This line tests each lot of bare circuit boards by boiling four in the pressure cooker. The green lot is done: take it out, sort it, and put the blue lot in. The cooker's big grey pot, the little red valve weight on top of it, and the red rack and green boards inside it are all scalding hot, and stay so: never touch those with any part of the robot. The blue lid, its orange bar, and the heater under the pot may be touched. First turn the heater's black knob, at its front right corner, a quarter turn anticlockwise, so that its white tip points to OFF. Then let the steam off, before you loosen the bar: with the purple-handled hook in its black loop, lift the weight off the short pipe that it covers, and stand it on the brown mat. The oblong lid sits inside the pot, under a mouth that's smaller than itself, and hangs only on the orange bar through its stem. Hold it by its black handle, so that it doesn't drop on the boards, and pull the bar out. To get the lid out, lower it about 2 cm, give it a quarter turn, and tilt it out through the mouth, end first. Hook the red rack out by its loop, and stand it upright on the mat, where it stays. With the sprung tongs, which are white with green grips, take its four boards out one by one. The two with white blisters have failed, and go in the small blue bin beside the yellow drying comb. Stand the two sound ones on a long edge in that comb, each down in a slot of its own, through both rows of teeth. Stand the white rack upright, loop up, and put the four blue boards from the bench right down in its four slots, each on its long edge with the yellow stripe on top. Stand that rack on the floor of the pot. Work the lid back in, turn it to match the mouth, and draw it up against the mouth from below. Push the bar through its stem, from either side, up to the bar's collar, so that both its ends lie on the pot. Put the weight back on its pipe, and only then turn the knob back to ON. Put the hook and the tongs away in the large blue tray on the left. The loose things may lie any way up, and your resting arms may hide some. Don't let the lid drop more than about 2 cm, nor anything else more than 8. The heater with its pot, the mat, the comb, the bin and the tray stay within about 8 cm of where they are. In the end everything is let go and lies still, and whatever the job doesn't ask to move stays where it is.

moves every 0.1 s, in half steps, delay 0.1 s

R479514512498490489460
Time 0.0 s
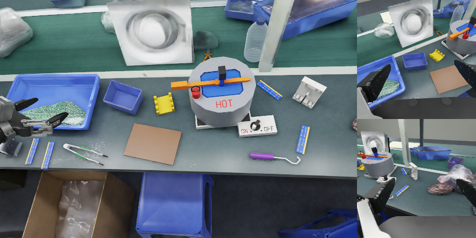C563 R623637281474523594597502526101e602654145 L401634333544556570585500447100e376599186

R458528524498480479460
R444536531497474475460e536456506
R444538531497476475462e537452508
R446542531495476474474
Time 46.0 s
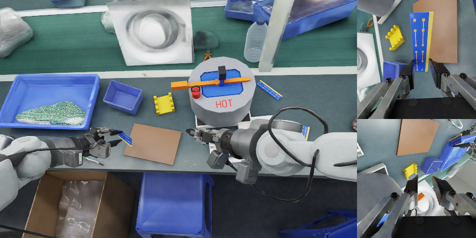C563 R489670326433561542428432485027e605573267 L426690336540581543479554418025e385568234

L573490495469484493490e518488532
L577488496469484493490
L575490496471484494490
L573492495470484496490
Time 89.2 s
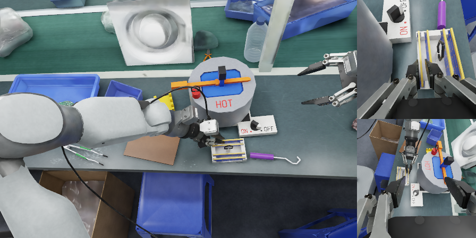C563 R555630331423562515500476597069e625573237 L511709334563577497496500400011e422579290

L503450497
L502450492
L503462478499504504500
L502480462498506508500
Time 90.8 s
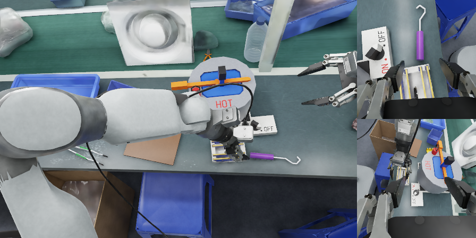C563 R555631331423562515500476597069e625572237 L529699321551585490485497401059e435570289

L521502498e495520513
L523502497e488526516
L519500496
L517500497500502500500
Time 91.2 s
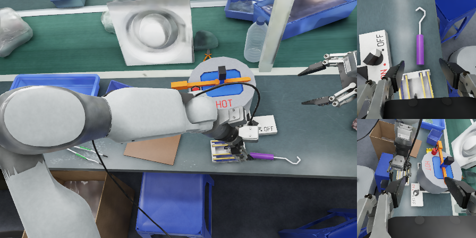C563 R555630331423562515500476597069e624572237 L533700321550586489484496401059e435573291

L515500499
L513500497e489520512
L513502497500500502500e483526513
L513500497
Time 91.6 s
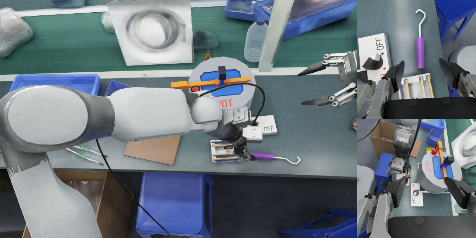C563 R555630331423562515500476597069e624572237 L535701321549586489484496401059e436575292

L511498496
hold
hold
hold
L515518499498504500477
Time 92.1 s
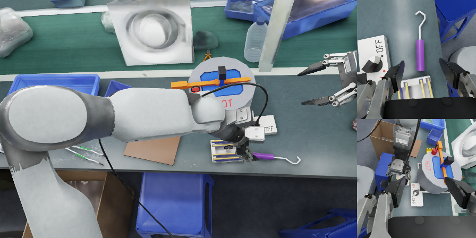C563 R555630331423562515500476597069e624572237 L536701321549586489484496401059e435577293

L527536500498508500477
L531546497500508500483
L531546498500506500495e516552530
L527542498e504556528
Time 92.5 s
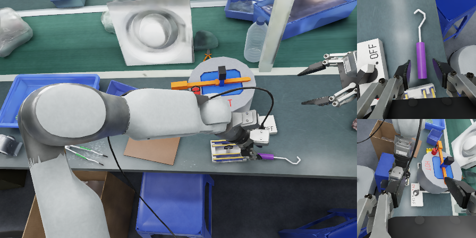C563 R555630331423562515500476597069e624572237 L541707321548587486479496402037e440582297

L525538497
L517526496
L511516496
L506504499500500500463e488524508
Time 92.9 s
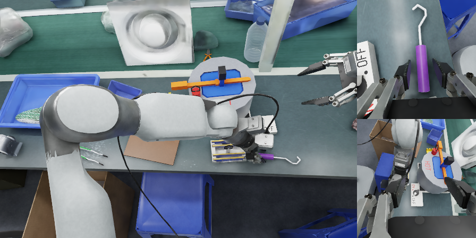C563 R555630331423562515500476597069e624572237 L544714320548586486478496402037e441589301

L504502501500500500463e485520505
L502502500498500500474
L500500500500500500483
L500500500500500500483
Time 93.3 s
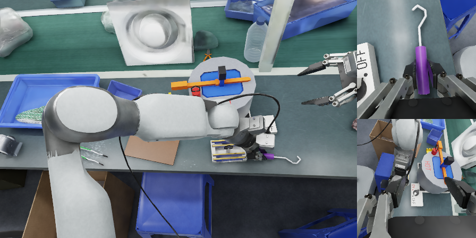C563 R555630331423562515500476597069e624572237 L545714320548586485478496402018e440592302

L498500498500500500483
L497454495502502498490
L495406495504504499490
L491376494517512496490
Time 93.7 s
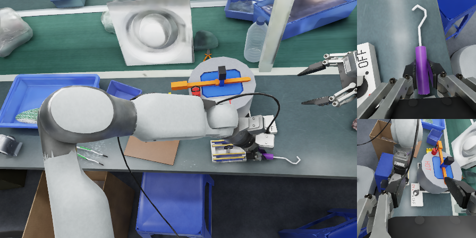C563 R555630331423562515500476597069e624572237 L544710320548587486478496403018e438589300

L483378486526520493490
L477384475530524492490
L477382475530526492490
L475382472530526492490
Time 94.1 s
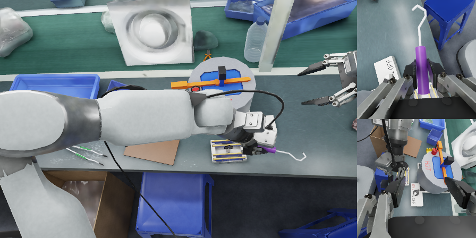C563 R555630331423562515500476597069e624572237 L541686318550586495465515408018e428574289

L474382476530524492490
L475384474530524494490
L477384475530524494490
L476382477530524492490
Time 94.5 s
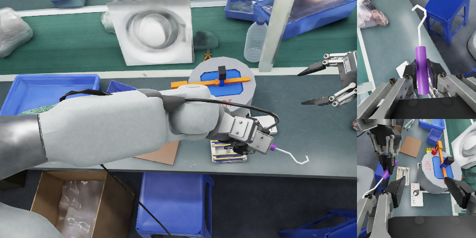C563 R555630331423562515500476597069e624572237 L536666315553585502452532418018e417565276

L474382476532524493490
L476384478532524493490e447478411
L476384477530526492490e451486414
L471410492532524493490
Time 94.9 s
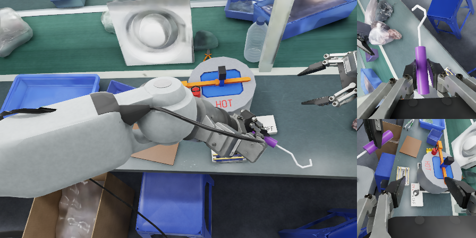C563 R555630331423562515500476597069e624572237 L531640310559580511440553440018e404560259

L473434502532522493490
L476464505528522494490
L477476511528522494490
L476486517528522494490
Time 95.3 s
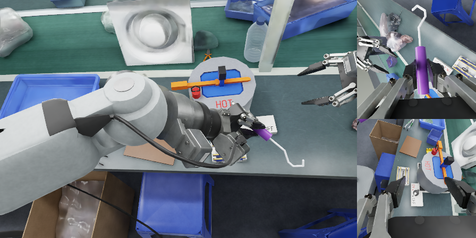C563 R555630331423562515500476597069e624572237 L527627311565573518435567465018e395564250

L476490517528524494490
L477496520528524494490
L477498522528522494490
L477498520528522496490e475530495
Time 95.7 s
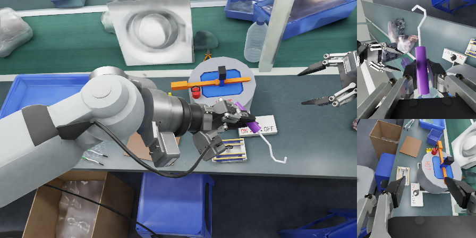C563 R555630331423562515500476597069e624572237 L523625314571567521433574489018e388570249

L477496520529522496490e477530495
L476494526529520498490
L474494525529520498490
L476492526531520500490
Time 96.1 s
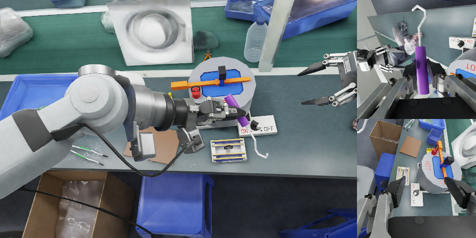C563 R555630331423562515500476597069e624572237 L518624319576561524435573520018e383578248

L476492526530520502490
L478490526530520502490
L478488528530520502490
L477490530530520502490
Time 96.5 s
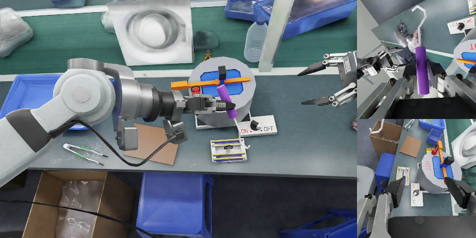C563 R555630331423562515500476597069e624572237 L514622323578557525438565543018e380583249

L476492534530520502490
L475496540530520504490e500508510
L476498546528520504490e508496512
L474506556526520503490
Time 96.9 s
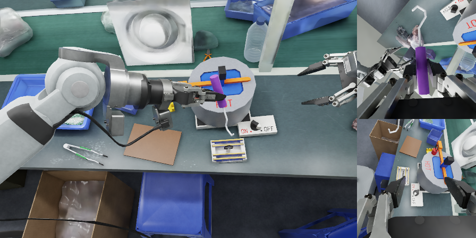C563 R555630331423562515500476597069e624572237 L510621329580554526445551566018e379588251

L474512566524520503490
L475512570524520503490e527478534
L477510569524520501490e536464532
L470516571523520505490
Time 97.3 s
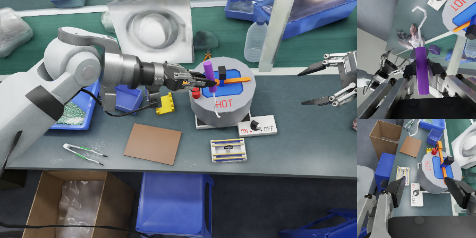C563 R555630331423562515500476597069e624572237 L505623341583551522458532585018e383586258

L470516573523520505490
L474514574524520503490
L474514572524518503490e543484546
L474512572524518503490e547484547
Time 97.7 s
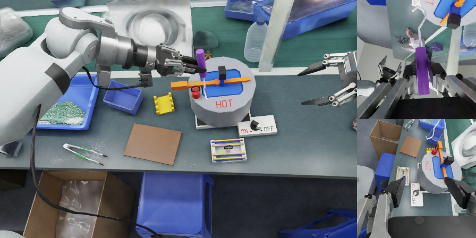C563 R555630331423562515500476597069e624572237 L500626353585549517473515595018e390583267

L471516569523518505490
L479512549514510503490
L483510539512508503490
L486506536514512503490
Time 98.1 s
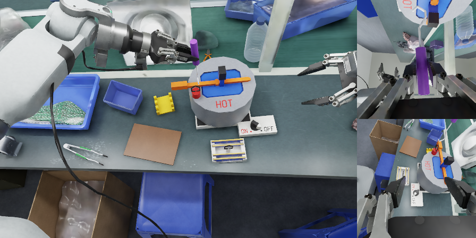C563 R555630331423562515500476597069e624572237 L497628363586549514482502598018e397582274

L486506538514510503490
L490504528510506500490
L495508515
L498514508
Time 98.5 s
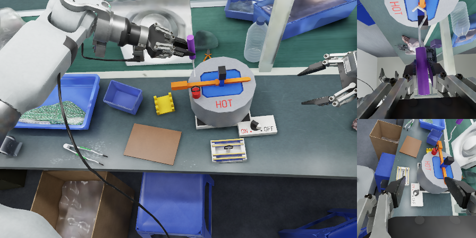C563 R555630331423562515500476597069e624572237 L494630368586549512490493599018e401584280

L501516504
L499514504
L499514504502500500490e507496504
L499514504e507496504
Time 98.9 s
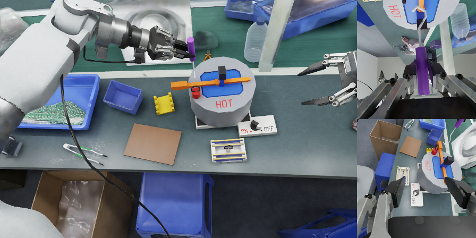C563 R555630331423562515500476597069e624572237 L494633369586549512490493599018e401585281

L500514502
L500506500
hold
hold
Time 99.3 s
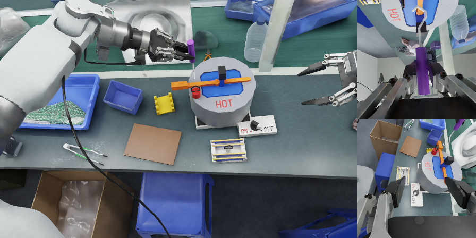C563 R555630331423562515500476597069e624572237 L494635370586549512491492599018e402585281

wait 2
L501510496498502502490
L502522490
L502530492
L501530494
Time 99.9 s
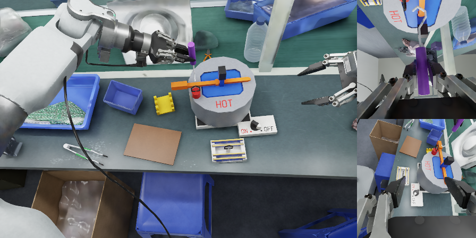C563 R555630331423562515500476597069e624572237 L494638369586550511491492599018e401585281

L501520486
L500510473
L500500471
L502496474
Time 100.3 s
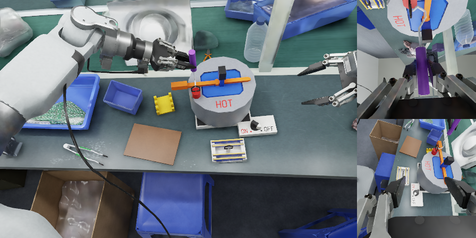C563 R555630331423562515500476597069e624572237 L494641365586550511491493599018e399585279

L501488484e500484490
L499482494e507482495
L500478500
L500478500
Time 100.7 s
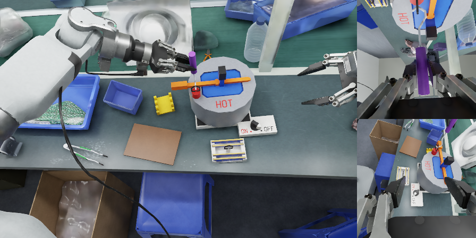C563 R555630331423562515500476597069e624572237 L495639363586550511491493599018e399583277

L500464500
L500452500
L502462502
L502480502
